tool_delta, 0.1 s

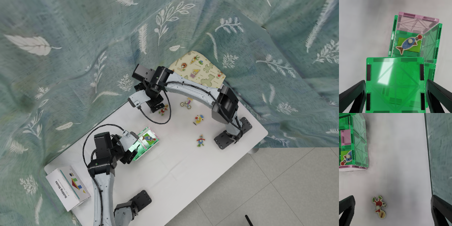R -108 940 203, -37 88 -30, -59 2 81, 98. L -181 961 15, 31 89 33, 77 -3 -63, 76. Camera 1091, 0 99 16, 100 0 0

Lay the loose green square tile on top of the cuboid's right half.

R502503494499502500501 L526518499497504513494
